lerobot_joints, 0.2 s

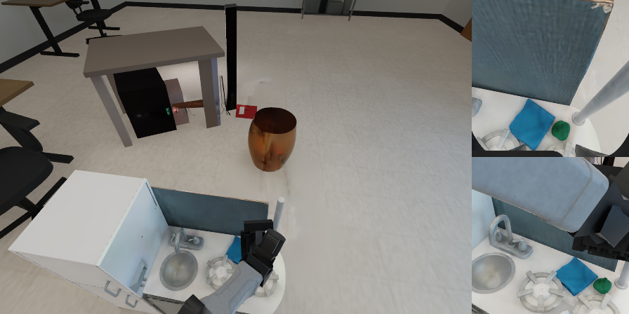R joints -30 94 53 -8 -28 -29, 367 -143 207, 74 11 -66, 17 -99 2, 61. Camera 38 -109 1031, 68 8 -73, 12 -99 0
{"j1.pos": -30.1, "j2.pos": 93.9, "j3.pos": 53.3, "j4.pos": -8.0, "j5.pos": -28.1, "j6.pos": -29.3, "grip.pos": 83}

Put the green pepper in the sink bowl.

{"j1.pos": -36.2, "j2.pos": 110.6, "j3.pos": 55.1, "j4.pos": -3.2, "j5.pos": -37.9, "j6.pos": -43.6, "grip.pos": 83}
